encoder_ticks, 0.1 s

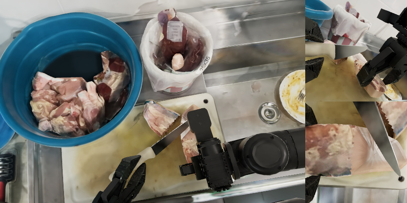R joints -51 -46 98 -127 -125 5 -84, 219 -115 41, 9 -10 -99, 7 -99 10, 80. L joints 43 46 -27 -129 -47 7 8, 249 62 111, 74 -59 -34, -56 -24 -79, 32. Camera 167 42 854, 30 -5 -95, -17 -99 0
1467,1520,3158,601,624,2108,1094,80,2537,2570,1745,579,1510,2124,2137,32

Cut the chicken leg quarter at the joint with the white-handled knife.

1481,1520,3180,573,630,1969,1072,38,2533,2596,1780,579,1635,2084,2096,0
